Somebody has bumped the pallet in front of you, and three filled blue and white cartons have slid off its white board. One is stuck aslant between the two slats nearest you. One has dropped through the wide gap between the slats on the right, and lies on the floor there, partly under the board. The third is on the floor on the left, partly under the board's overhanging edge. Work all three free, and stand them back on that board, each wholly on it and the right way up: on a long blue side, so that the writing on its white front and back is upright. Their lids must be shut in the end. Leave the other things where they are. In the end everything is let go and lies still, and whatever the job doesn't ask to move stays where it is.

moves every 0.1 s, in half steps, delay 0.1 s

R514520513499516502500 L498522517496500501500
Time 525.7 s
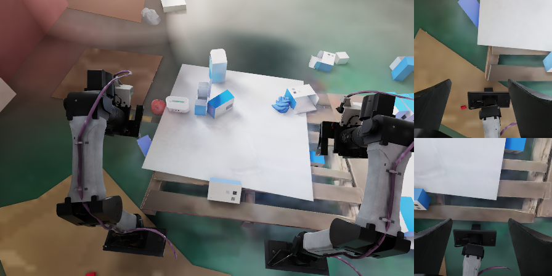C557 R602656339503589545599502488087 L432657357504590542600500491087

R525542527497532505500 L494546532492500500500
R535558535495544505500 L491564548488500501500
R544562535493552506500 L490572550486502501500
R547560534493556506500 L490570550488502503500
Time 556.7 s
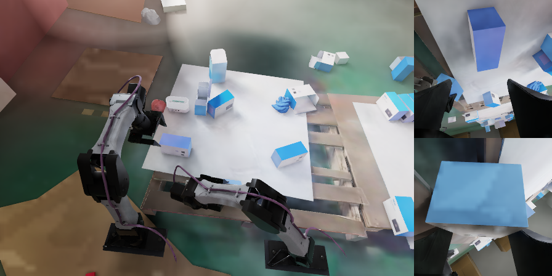C557 R519722330541576551513440579079 L453690375518597518518479596086

R500448500508500500484
R496436501515498501490
R487426507528498503490
R484420512538498503490
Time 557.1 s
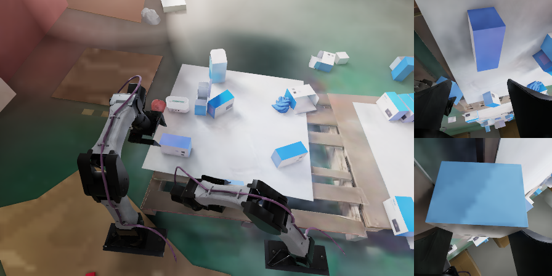C557 R521717328544573553510437577079 L453690375518597518518479596086

R486416518548500503490
R486416520554500503490
R486432520545500505490
R484448520531500507490
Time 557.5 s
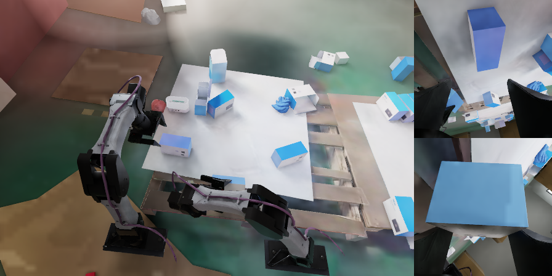C557 R521710328545560566508423564079 L453690375518597518518479596086

R488460517518500508490
R489468515514498505490
R491472513509498504490
R491472513507498504490
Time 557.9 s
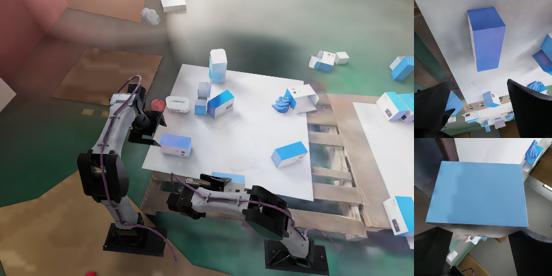C557 R520708329545556569509420559079 L453690375518597518518479596086

R492476508505498503490
R496482507
R499488504
R499494502
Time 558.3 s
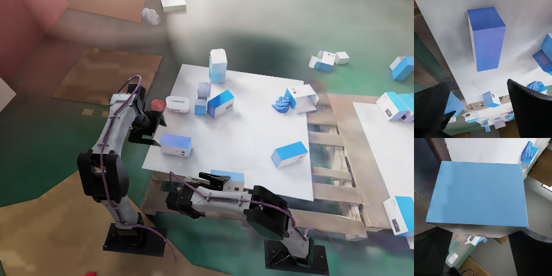C557 R519705330543555571510418557079 L453690375518597518518479596086

hold
hold
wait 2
R514502525504500499490
R527506553508500498490
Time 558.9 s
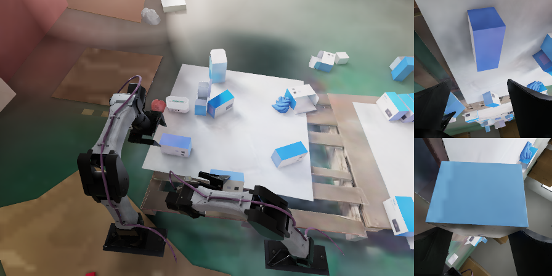C557 R519705330543555572509418557079 L453690375518597518518479596086

R541508574511500495490
R545506559507502488490
R549506556506500484490
R544510561509498487490
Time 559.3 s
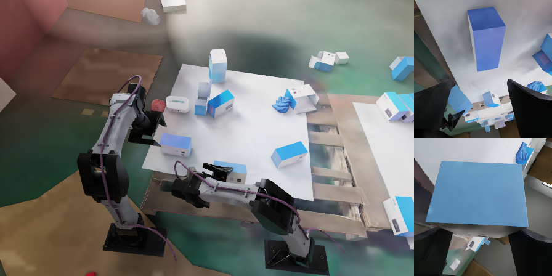C557 R523705341543552574513415552079 L453690375518597518518479596086

R551510572511498487490
R548504552506498484490
R548504552505498480490
R545508559506498484490
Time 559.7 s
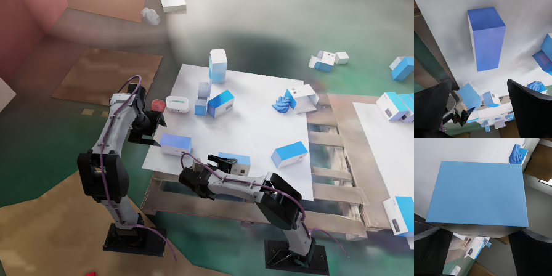C557 R527707351542547578513412546079 L453690375518597518518479596086

R551512566506498484490
R551508549502500481490
R544514535499498480490
R531522527501498485490
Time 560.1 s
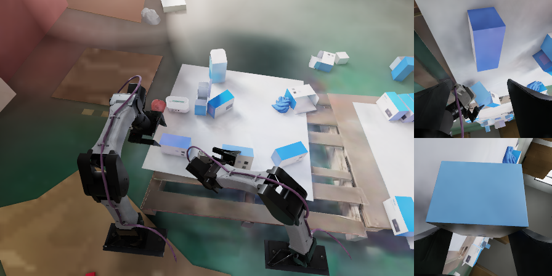C557 R532708361543542580512410541079 L453690375518597518518479596086

R530526523501498487490
R531526517499500486490
R527530508497500486490
R521534501495500489490
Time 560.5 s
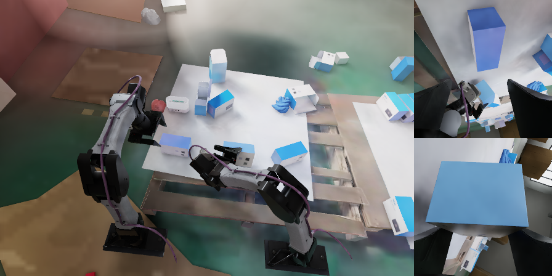C557 R534709365543539582510408539079 L453690375518597518518479596086

R518540498496502491490
R517544496496502491490
R517550496496502493490
R519556495494502491490
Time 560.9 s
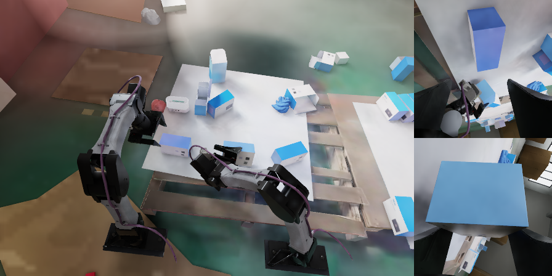C557 R534710366542538582510408538079 L453690375518597518518479596086

R519554495493502489490
R519552495493502489490
R519548493493502489490
R519546493493504489490
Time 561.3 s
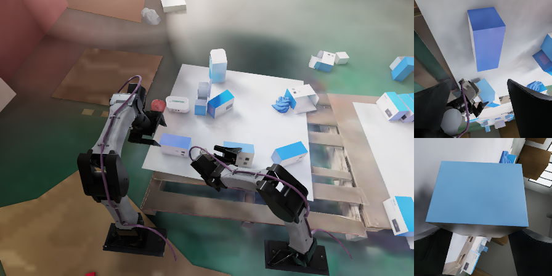C557 R534711366542538582510408538079 L453690375518597518518479596086

R519544493494504491490
R519544495494504491490
R517536496494502493490
R512520497
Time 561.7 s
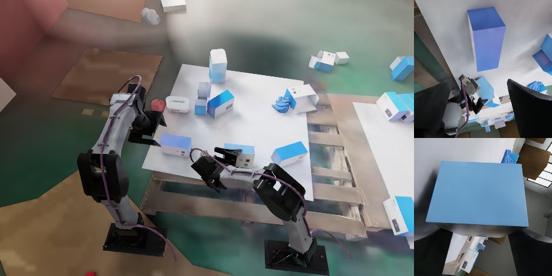C557 R536715365544539581506409540079 L453690375518597518518479596086

R504508499
R501508498
R501508498
R501508498
R502506500
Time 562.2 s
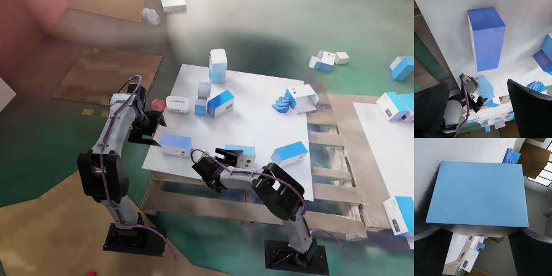C557 R536715365544538581507408540079 L453690375518597518518479596086

R502506500
R501506498
R502506500
R502506500
R500506500
R500506500
R500504500
R500504500
R500504498
R500504498
R500504498
R500504498
R500504498498500500514
R500504500
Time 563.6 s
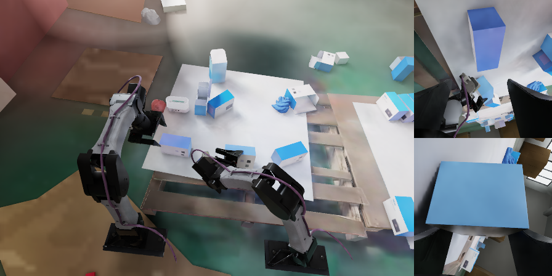C557 R536716365545538581506409540082 L453690375518597518518479596086

R498504500
R496498501500500502496
hold
R496498501
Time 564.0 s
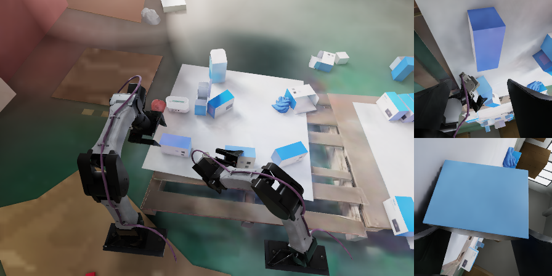C557 R537716365545539580506409541083 L453690375518597518518479596086

R496496501
R496496501
R497496503
R495496495503500503504
R494498485
R492498475
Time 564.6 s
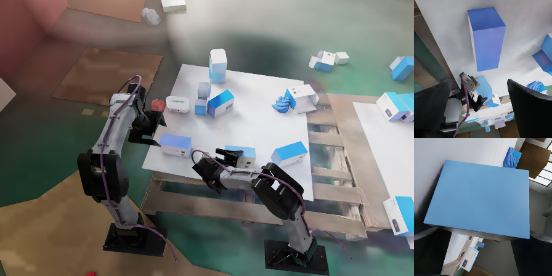C557 R537717364546539580507409540084 L453690375518597518518479596086

R492498467
R490496461
R487496456
R485496454498494499500
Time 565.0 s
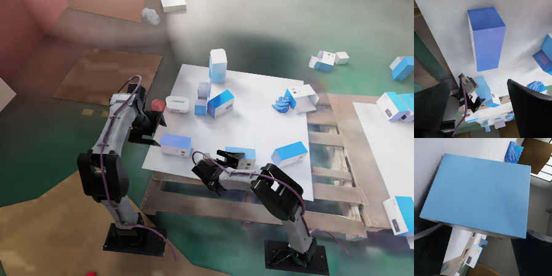C557 R537716360547537580508408538085 L453690375518597518518479596086

R484498452498494500500
R486484442499494502500
R486470434497494505500
R491450432500496508500
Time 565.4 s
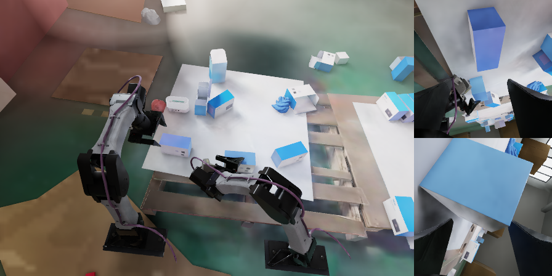C557 R537715351548538579499410544085 L453690375518597518518479596086

R497430439506498515500
R509402452514502521500
R519390460516502523500
R537384468515502521500
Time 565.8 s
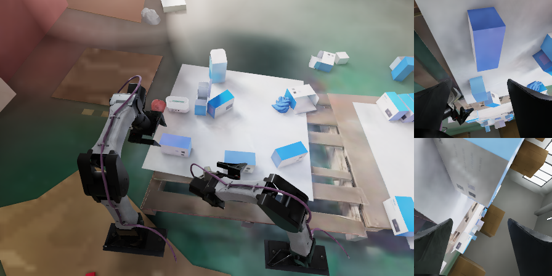C557 R540704344548539578500411545085 L453690375518597518518479596086

R551382473513500519500
R535414483512498516500
R515448492509498510500
R505478497
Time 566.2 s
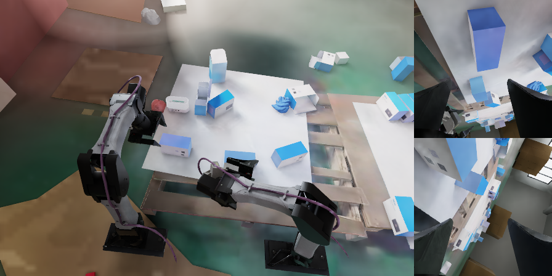C557 R545691341546540580507409541085 L453690375518597518518479596086

R503484497
R503486497
R501486498
R501486498
R501486498
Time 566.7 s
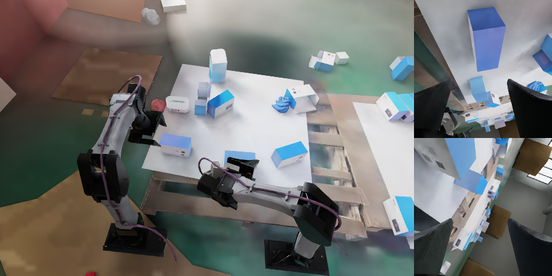C557 R545691340546540580506409542086 L453690375518597518518479596086

R502486500
R500490500
R500494500
hold
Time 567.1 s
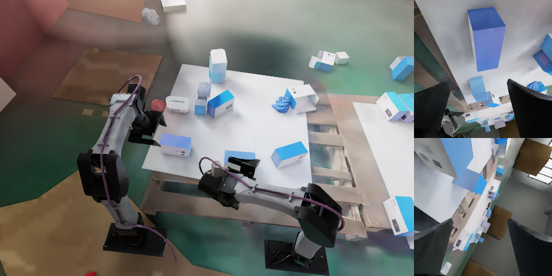C557 R546690340545539580507409541085 L453690375518597518518479596086

hold
hold
hold
hold
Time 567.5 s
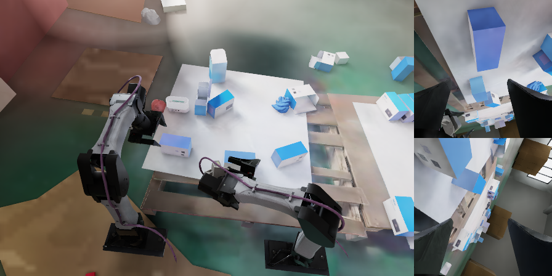C557 R546690340545539580507409540085 L453690375518597518518479596086

hold
hold
hold
hold
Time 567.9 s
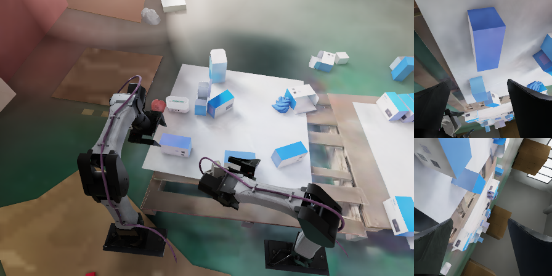C557 R546690340545539580507409540086 L453690375518597518518479596086

hold
hold
hold
hold
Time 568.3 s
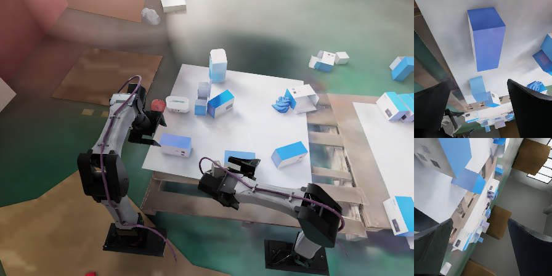C557 R546689340545539580507409540086 L453690375518597518518479596086

hold
hold
hold
hold
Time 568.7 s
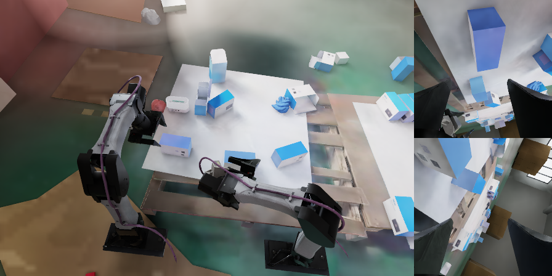C557 R546689340545539580507409540086 L453690375518597518518479596086

done
